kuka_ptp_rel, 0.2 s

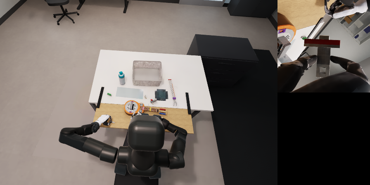R joints -44 -26 60 2 -89 -1 -50, 340 94 182, 34 88 -32, -58 46 67, 21, tips -16 95 167, -16 142 177, -33 104 137, -39 104 115, -53 104 115. L joints -48 80 -99 -19 -19 8 30, 315 309 36, -14 -70 -70, 98 -20 1, 15, tips 42 112 146, 41 157 144, 50 116 106, 63 116 91, 86 113 82. Camera -88 29 1286, 52 3 -86, 8 -100 2

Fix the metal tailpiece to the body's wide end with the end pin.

R: PTP_REL {A1 2.25, A2 0.37, A3 -1.78, A4 -1.63, A5 5.47, A6 -0.05, A7 2.47}
R: GRIP(2.2)
L: GRIP(1.5)
